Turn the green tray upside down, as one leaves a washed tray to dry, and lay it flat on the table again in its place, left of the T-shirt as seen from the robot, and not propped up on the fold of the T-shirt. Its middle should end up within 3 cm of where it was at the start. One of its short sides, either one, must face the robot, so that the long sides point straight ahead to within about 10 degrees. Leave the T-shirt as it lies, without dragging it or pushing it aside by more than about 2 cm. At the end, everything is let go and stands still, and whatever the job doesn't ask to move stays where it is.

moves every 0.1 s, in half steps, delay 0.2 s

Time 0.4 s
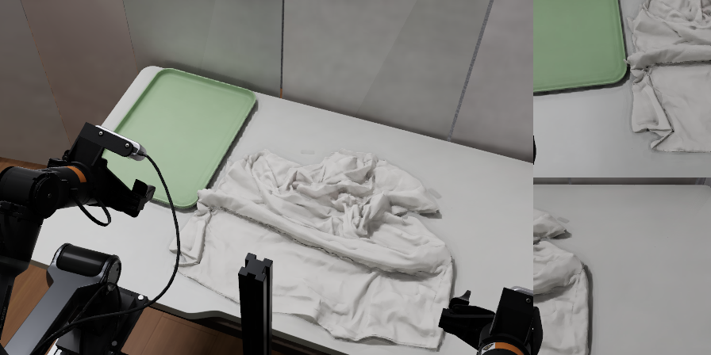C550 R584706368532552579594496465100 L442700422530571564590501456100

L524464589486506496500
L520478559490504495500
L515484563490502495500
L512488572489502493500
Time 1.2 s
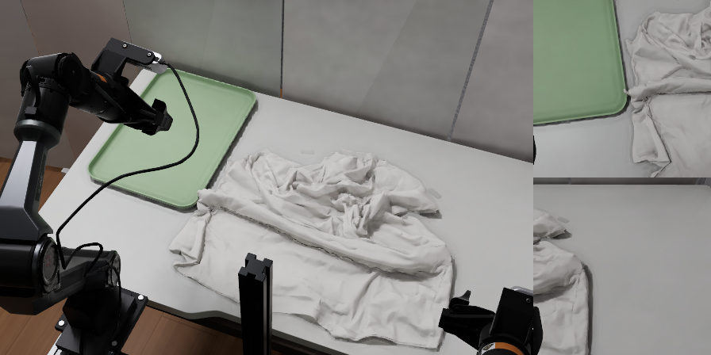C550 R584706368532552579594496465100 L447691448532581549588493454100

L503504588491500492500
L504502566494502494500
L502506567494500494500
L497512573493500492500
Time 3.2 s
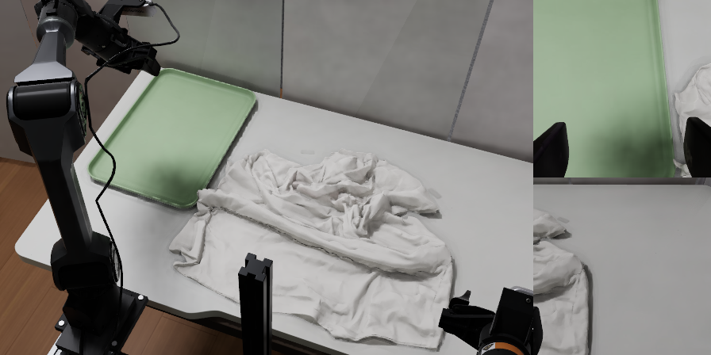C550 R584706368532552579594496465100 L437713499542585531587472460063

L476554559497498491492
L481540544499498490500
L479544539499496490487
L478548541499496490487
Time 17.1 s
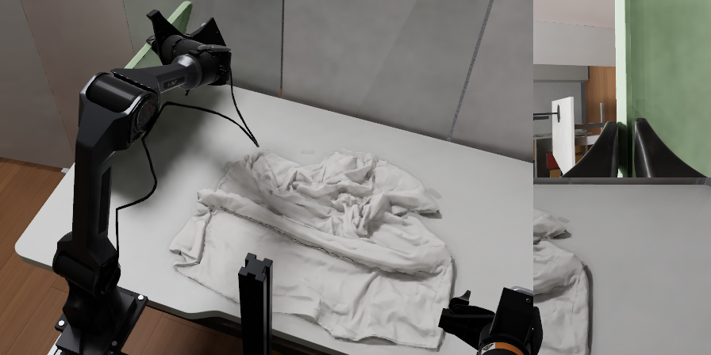C550 R584706368532552579594496465100 L440709518439535571536592486008

L503508508499504511493
L503506508499502509493
L503504503498502507493
L503504501
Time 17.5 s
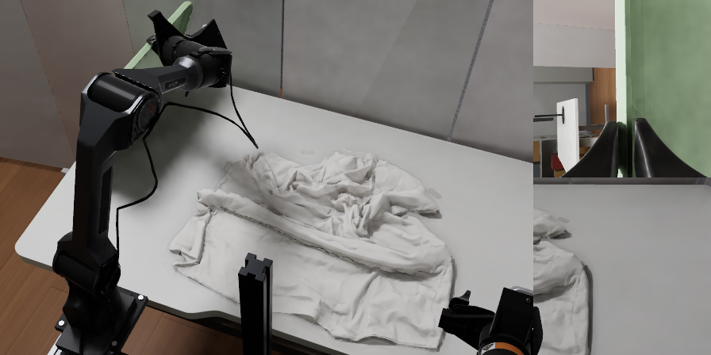C550 R584706368532552579594496465100 L440710518439533572534593486008

hold
hold
hold
hold
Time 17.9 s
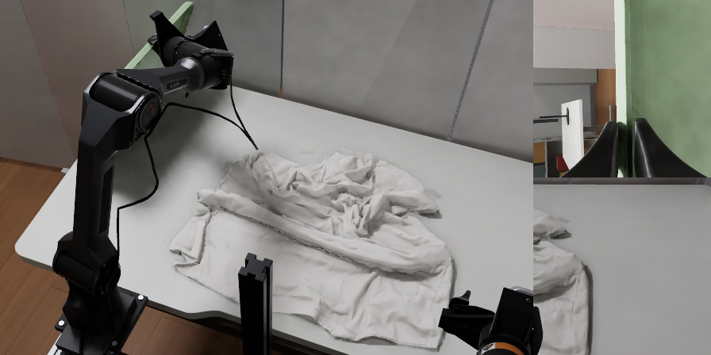C550 R584706368532552579594496465100 L440710518439532572532594486008

L505496502491494492535
L512490504484488484535
L525494500486490477540
L537500491491494474539
L550518485493498475540
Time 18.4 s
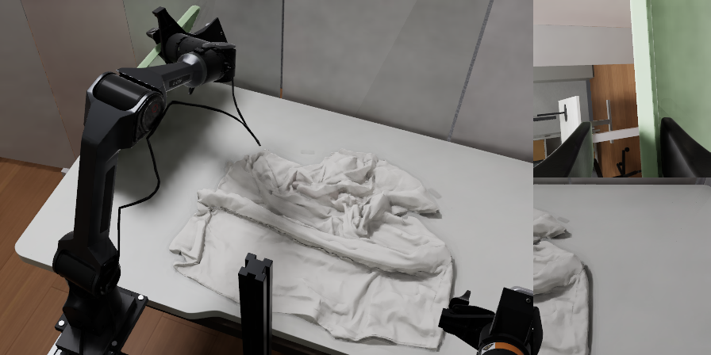C550 R584706368532552579594496465100 L441710519438537569533592481042

L557530482496500476536
L559546480497500480520
L556556479501498483507
L554564477503496484500
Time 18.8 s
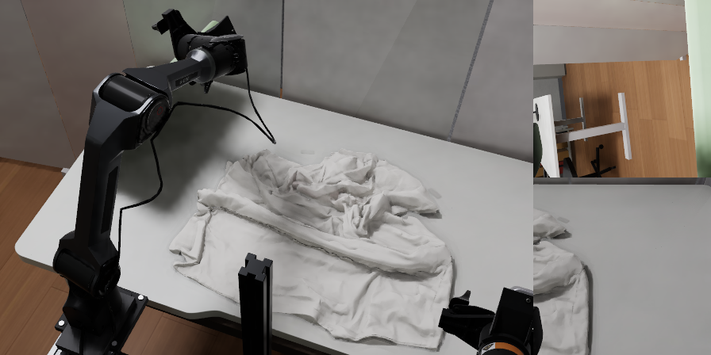C550 R584706368532552579594496465100 L449713517441546566541588475096

L552566478504496486500
L545572478502494487500
L538572481504494486500
L531574481504492488500
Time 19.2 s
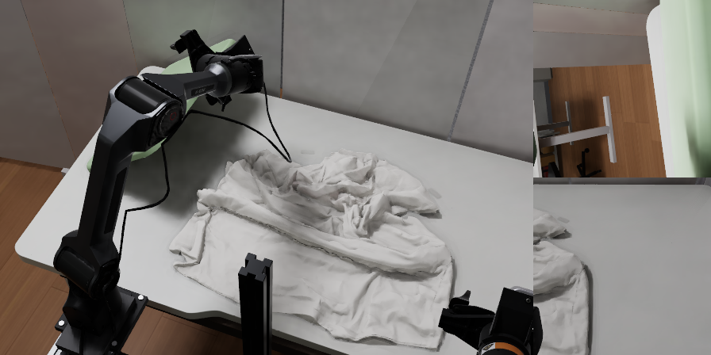C550 R584706368532552579594496465100 L458724513444550566545586474099

L530576481504492488500
L527572487504492486500
L522566490504494486500
L519560494502494487500
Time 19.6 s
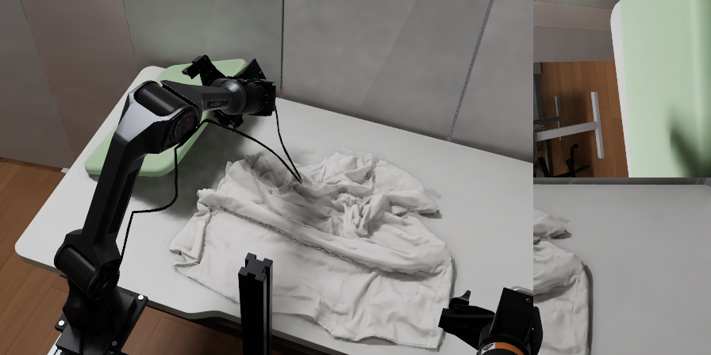C550 R584706368532552579594496465100 L462737510443552564547584474099

L515556495502494487500
L514550497502494487500
L514546497502494487500
L514538497501492483500
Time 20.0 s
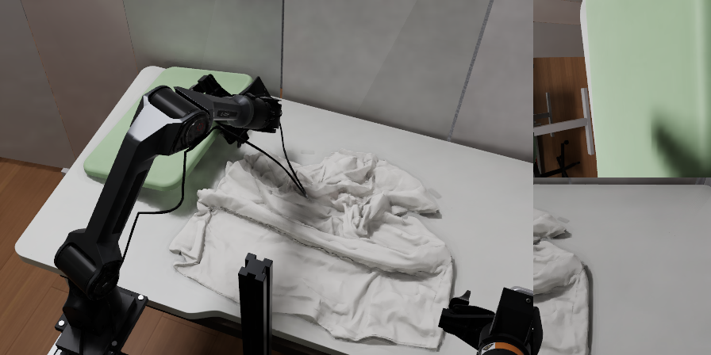C550 R584706368532552579594496465100 L464748508443554562549583474099

L514532497497492480500
L515516499500492481500
L519510500499492479500
L521504499499492479500
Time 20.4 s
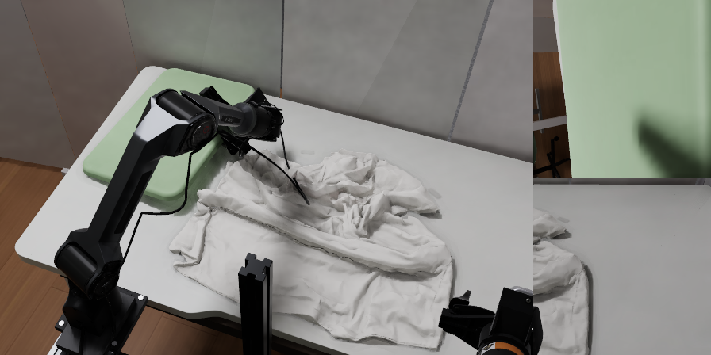C550 R584706368532552579594496465100 L465756507443557559552581472099

L525504498499492477500
L522500501500494481500
L522498501501494483500
L524498502501494483500
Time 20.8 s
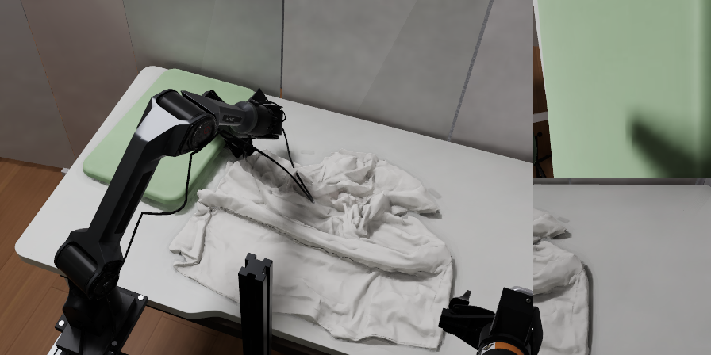C550 R584706368532552579594496465100 L467758506445562556557577471099

L528498501500494481500
L527498499500494481500
L523496500501496485500
L520494502502498487500
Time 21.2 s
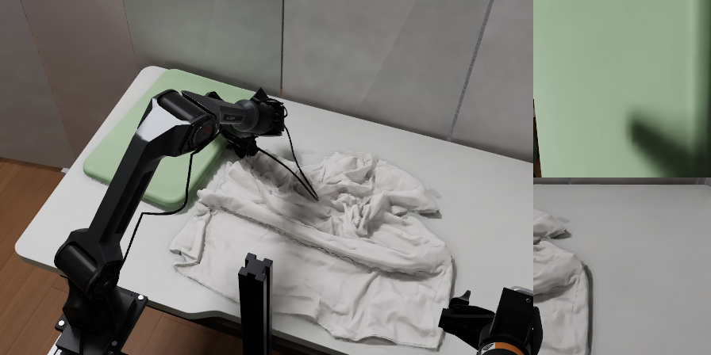C550 R584706368532552579594496465100 L468759505446566553561574470099

L516492505504498488500
L515492506505498490500
L515490506505496490500
L515490506505496490500
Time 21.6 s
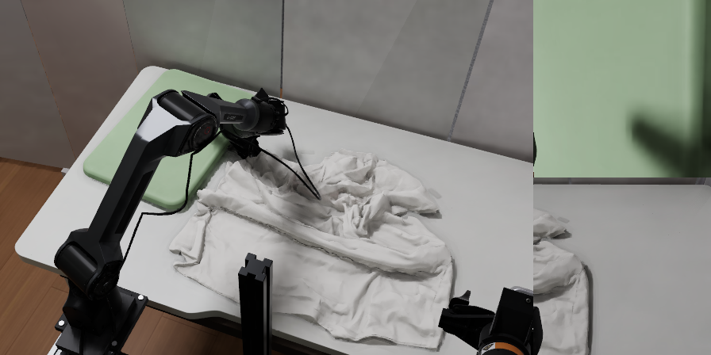C550 R584706368532552579594496465100 L469760504447567552562572469099

L512492504505498490500
L507494502504498492500
L504496501
hold
